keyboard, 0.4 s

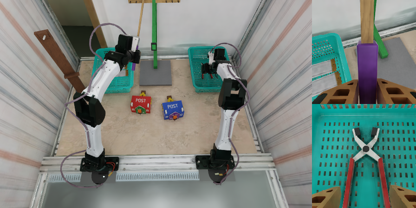R 342 892 769, -3 81 59, 100 1 5, 51. L -124 688 708, 20 62 76, 97 2 -26, 16. Camera 950, -1 87 49, 100 1 0

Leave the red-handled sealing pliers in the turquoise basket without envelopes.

R> a3 r40 s3 i3 j1 x1 L> x16
